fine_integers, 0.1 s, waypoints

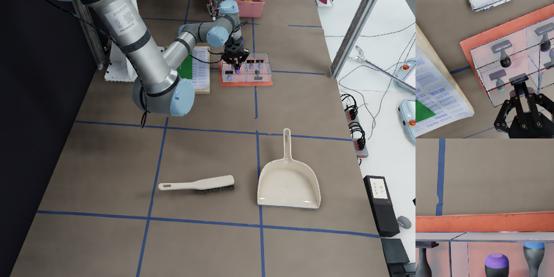R 504 -54 60, 21 1 -98, -98 -6 -21, 15. L 415 80 203, 5 -75 -65, 95 -17 27, 37. Camera 417 -1132 1000, -3 57 -82, 100 6 1
50443,-5402,6001,-21683,20496,-2170,1462,41455,7979,20329,18919,14043,-5785,3709

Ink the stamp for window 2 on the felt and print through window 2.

48703,-4806,11291,-24367,16548,-1739,0,41451,7986,20318,18950,14051,-5780,3763
